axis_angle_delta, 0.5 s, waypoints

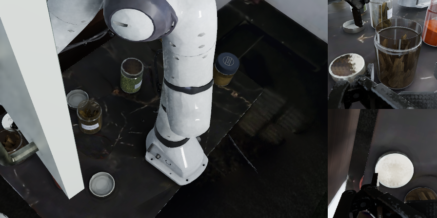R 372 10 81, -1 2 -100, -91 -41 0, 88. L 298 141 74, -32 -88 -34, -94 35 -2, 88. Camera -227 121 1004, 29 -44 -85, -67 -73 15

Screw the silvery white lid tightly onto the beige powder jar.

right position: 0.2 2.4 -2.5; rotation: -0.19 -0.08 0.98 6.8
left position: 0.0 -0.6 -0.9; rotation: -0.67 0.58 0.46 2.9
